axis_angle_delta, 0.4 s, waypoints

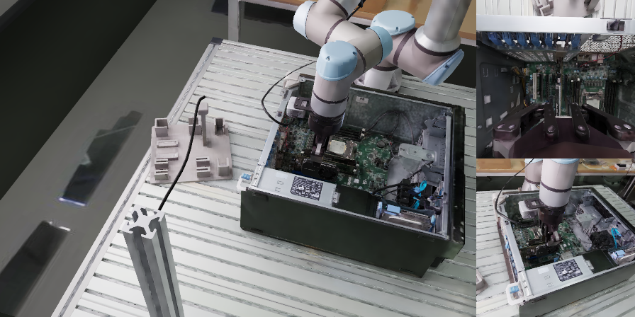R 454 -108 110, -1 1 -100, -100 -2 1, 30. Camera 1239 -78 998, -62 -19 -76, -30 95 1

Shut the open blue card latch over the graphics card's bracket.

position: 1.3 -10.9 10.5; rotation: 0.99 0.13 -0.01 16.6; gripper: 3.0
